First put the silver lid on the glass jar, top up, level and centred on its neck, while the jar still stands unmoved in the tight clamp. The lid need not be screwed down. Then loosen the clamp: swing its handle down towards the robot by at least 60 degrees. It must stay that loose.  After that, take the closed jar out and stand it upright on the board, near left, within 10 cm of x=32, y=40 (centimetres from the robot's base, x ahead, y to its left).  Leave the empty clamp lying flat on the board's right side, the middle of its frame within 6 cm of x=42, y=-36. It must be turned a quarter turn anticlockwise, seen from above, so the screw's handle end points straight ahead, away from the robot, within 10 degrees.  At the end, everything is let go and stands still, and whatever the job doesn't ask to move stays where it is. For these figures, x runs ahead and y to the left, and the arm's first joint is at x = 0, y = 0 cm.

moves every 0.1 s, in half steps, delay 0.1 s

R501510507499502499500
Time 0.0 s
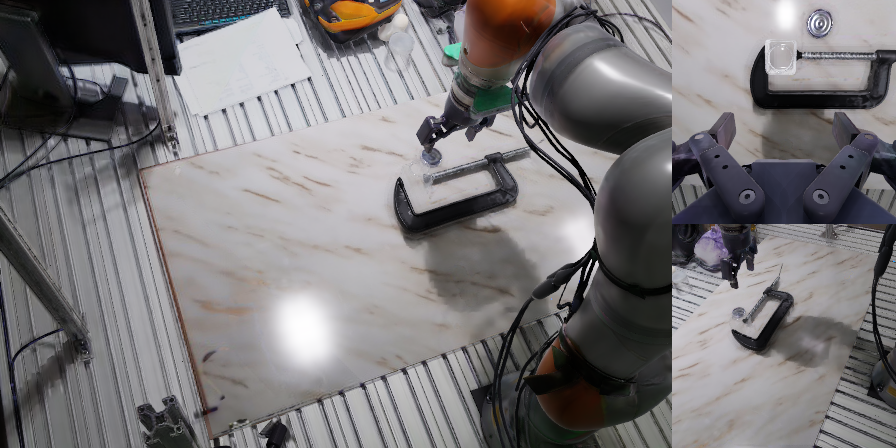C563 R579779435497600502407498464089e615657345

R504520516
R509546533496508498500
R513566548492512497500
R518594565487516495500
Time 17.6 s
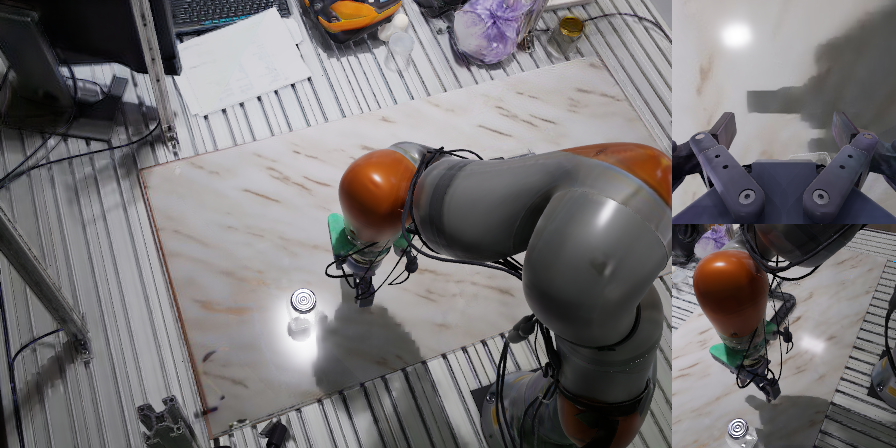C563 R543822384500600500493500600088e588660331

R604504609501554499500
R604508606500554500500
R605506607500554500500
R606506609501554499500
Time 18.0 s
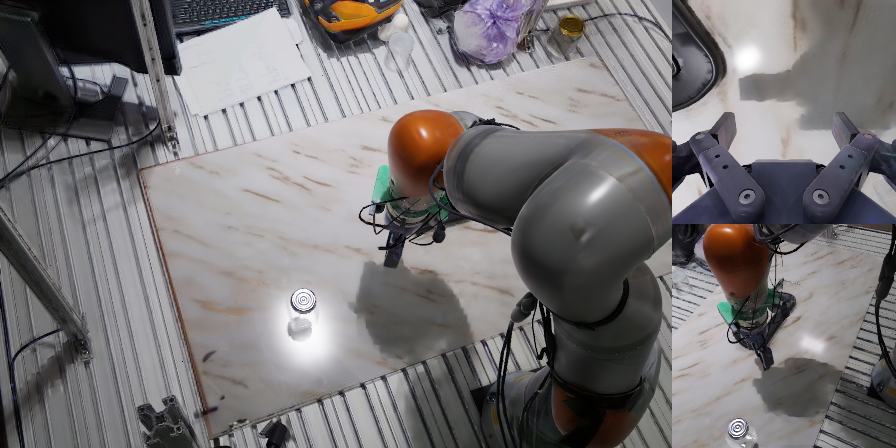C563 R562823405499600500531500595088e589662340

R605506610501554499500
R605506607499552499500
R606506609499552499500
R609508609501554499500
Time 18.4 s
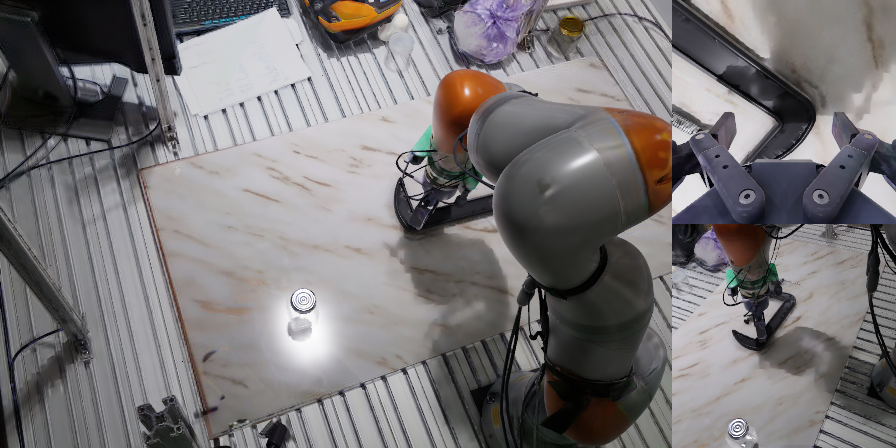C563 R582824426499600499564501577088e588667352

R609510606501552499500
R601518580500534497500
R595526559500516497500
R567524530499508499500
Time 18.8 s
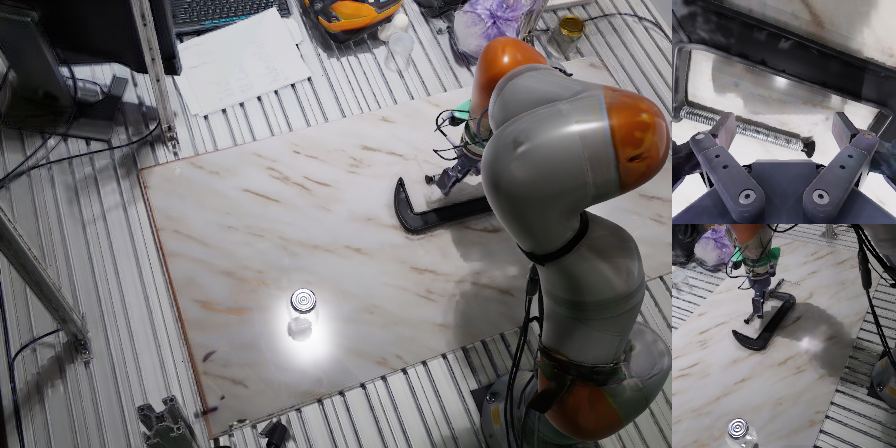C563 R599826442500600500580500560088e589673364

R545518515
R520508506
R507502504
hold
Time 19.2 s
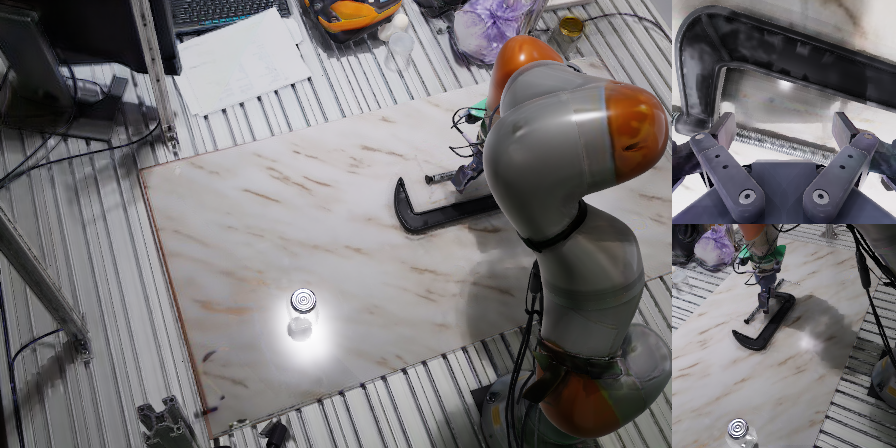C563 R607829444500600499582500557088e591675369

hold
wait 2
R499508501
R500516503
R500528500
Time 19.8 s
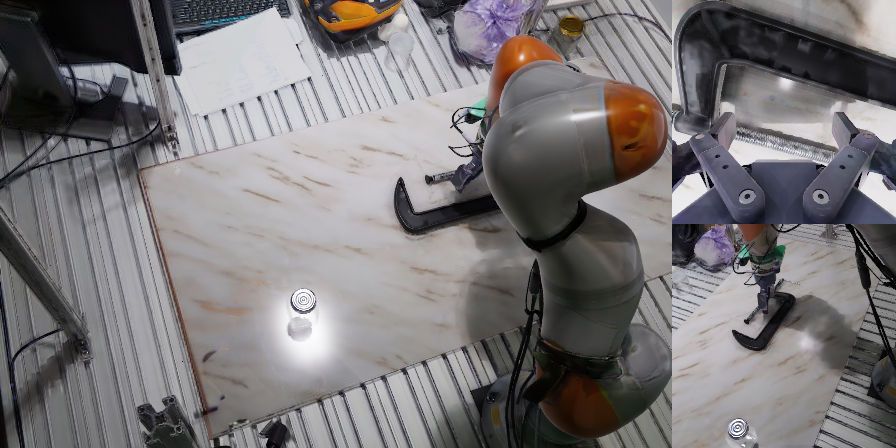C563 R607830445500600500582500557088e591676370

R501538501
R508530500500480500500
R517518500500460500500
R528506492500466500500
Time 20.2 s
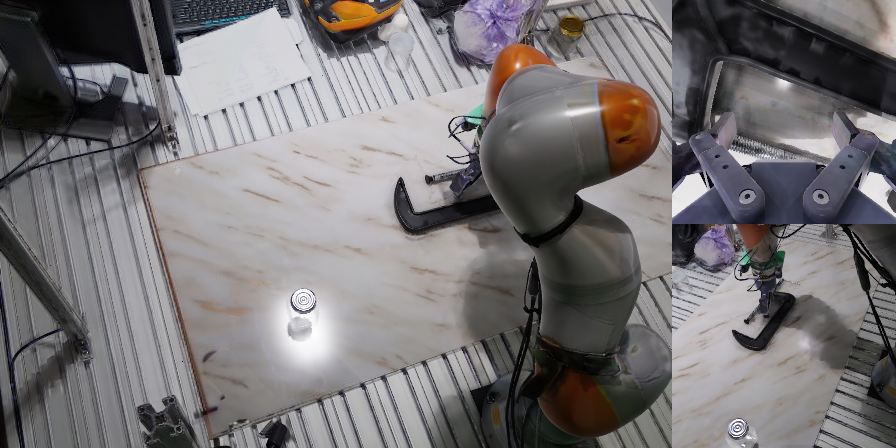C563 R607836446500600500575500567088e592678373

R533500482500474500500
R550498471500466500500
R563498465500456500500
R576498466500456500500
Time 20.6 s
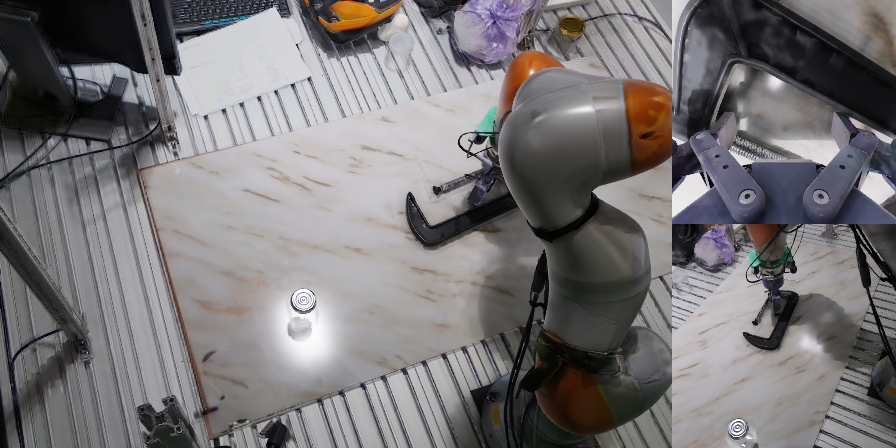C563 R617836442500600501549499587088e600675373

R577498474500454500500
R581498484500454500500
R582498488500454500500
R584498498500454500500
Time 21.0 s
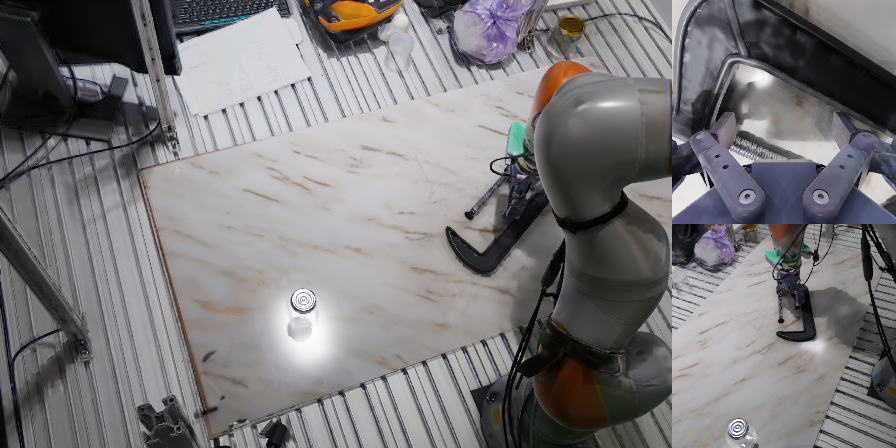C563 R632836438500600500512500599088e611672373

R585498505500454500500
R584498516500454500500
R583500523500454500500
R577502532500452500500
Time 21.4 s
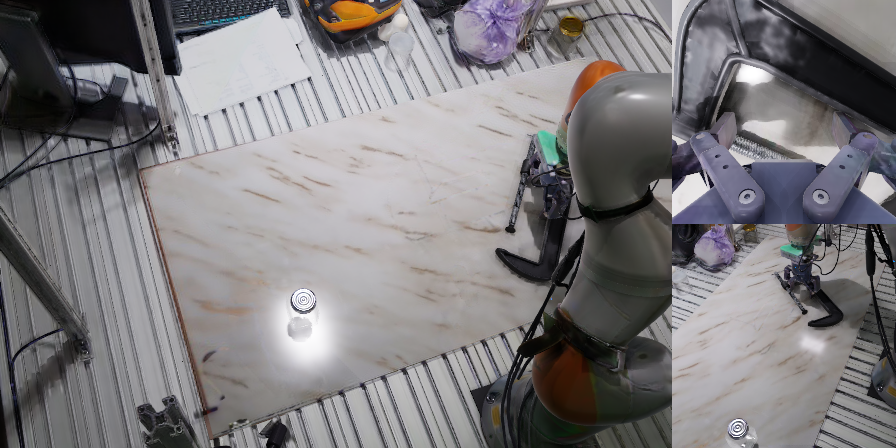C563 R649836440500600500475500597088e623673376

R575502539500452500500
R571500546501454499500
R568500551501454499500
R554500548500460500500
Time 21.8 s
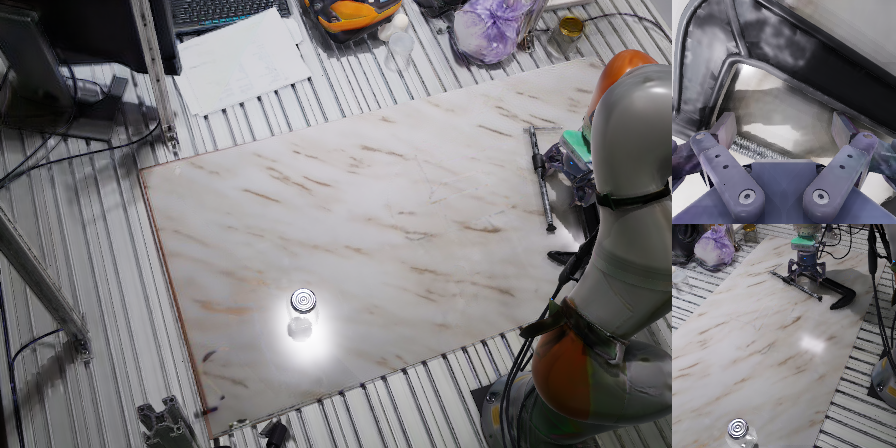C563 R662836448500600499440500580088e633677381

R546502548501466501500
R529502533501476501500
R519502523501488499500
R507500510
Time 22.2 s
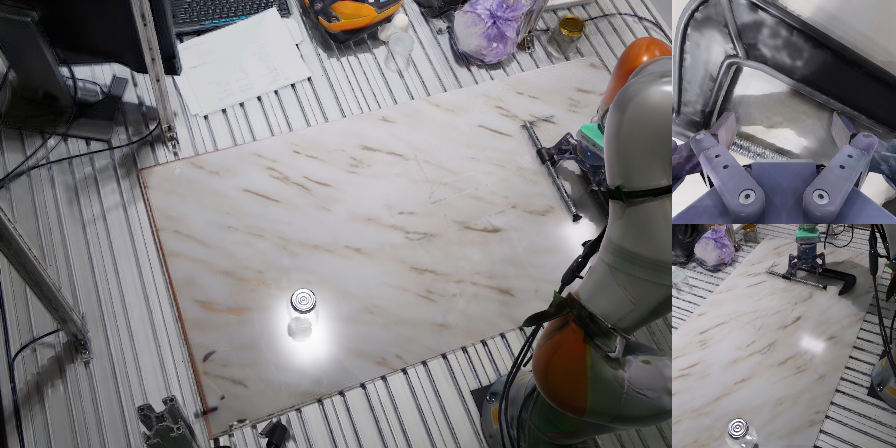C563 R669836455500600500427500568088e639681384

R504500504
hold
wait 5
R504496496500516500500
R507492490500532500500
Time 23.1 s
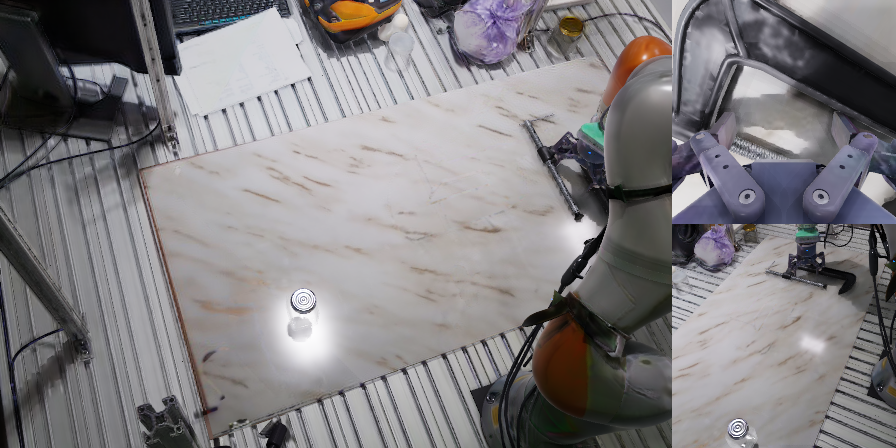C563 R669836455500600500430500571088e639681384

R505476487500526500500
R500464489500514500500
R497440494
R496424496
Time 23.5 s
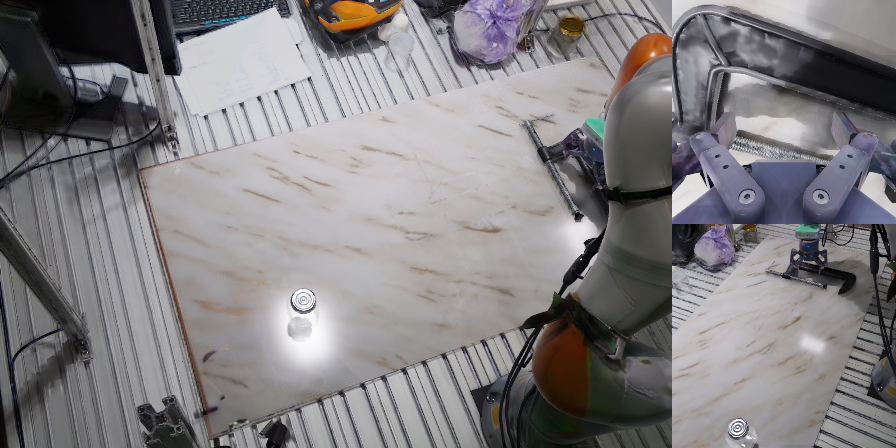C563 R671831453500600500439500580088e638678382

R497420500
R497426503
R497448503
R497466503
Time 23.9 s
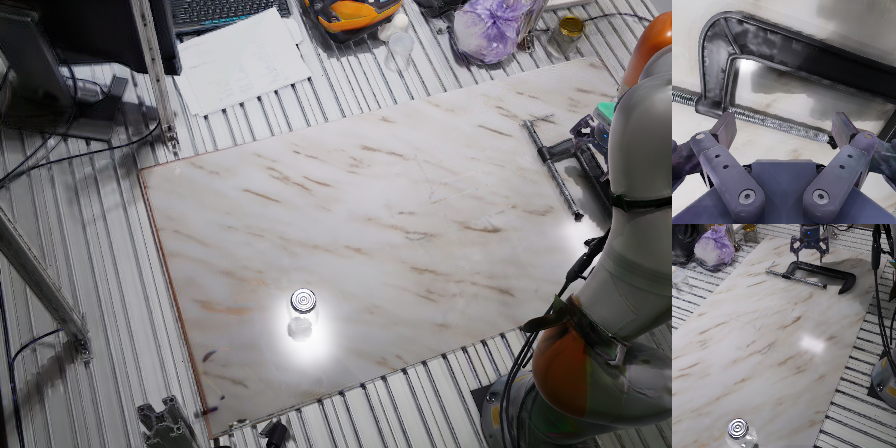C563 R670816453500600501440500580088e636673375

R497484500
R497494500
R497498497
R497500497
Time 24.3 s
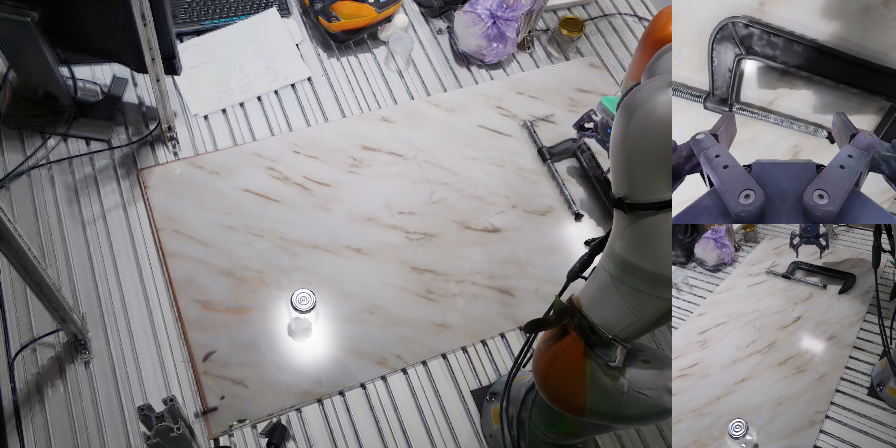C563 R670814453500600501440499580088e636672374

R497500497
R497500497
R497500497
hold
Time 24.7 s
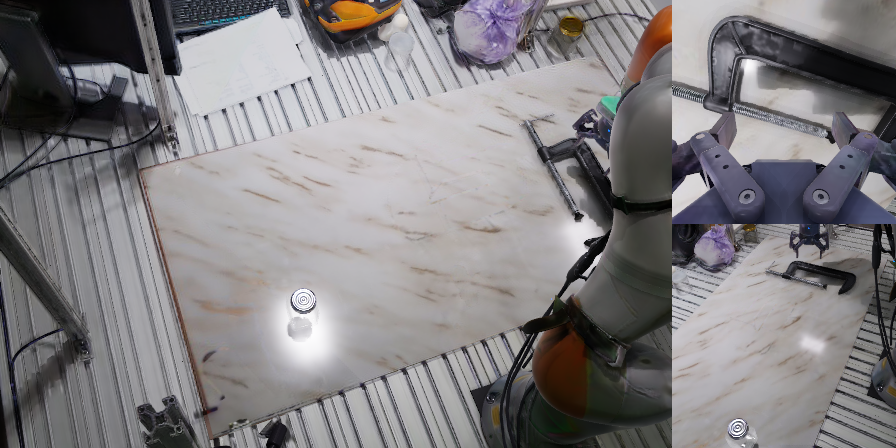C563 R670814453500600501440500580088e636672374

hold
hold
hold
hold
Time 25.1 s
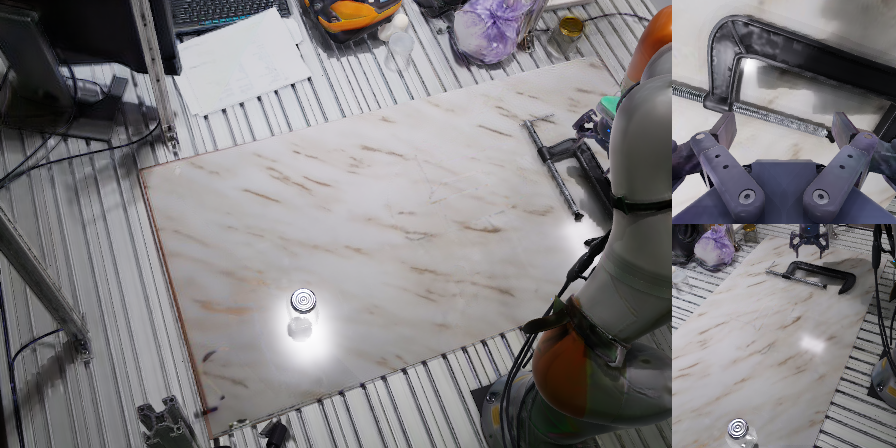C563 R670814453500600501440500580088e635672374

hold
hold
hold
hold
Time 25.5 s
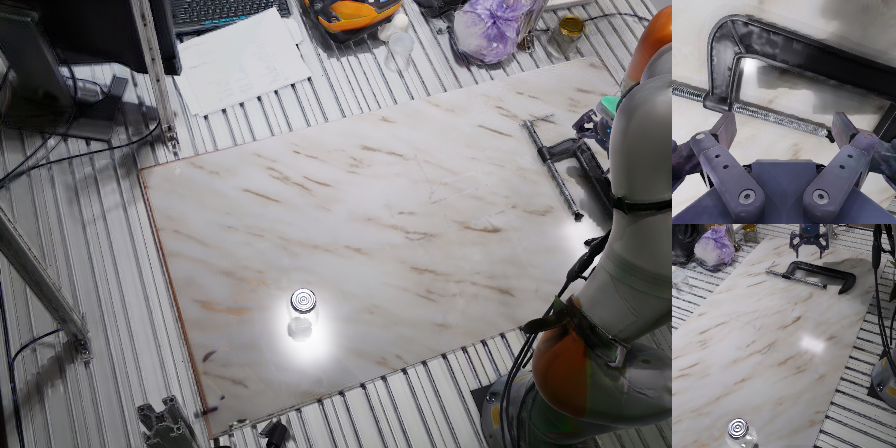C563 R670814453500600501440500580088e635672374

done
